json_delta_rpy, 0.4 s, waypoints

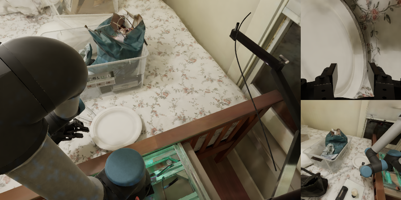R 282 136 98, 2 -62 -79, -3 79 -62, 37. Camera -200 -1 881, 55 -22 -80, -37 -93 0

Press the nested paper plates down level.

{"arm": {"position": {"x": 1.3, "y": 11.4, "z": 32.8}, "rotation": {"roll": 0.2, "pitch": -0.4, "yaw": 0.0}, "grip": 0.78}}
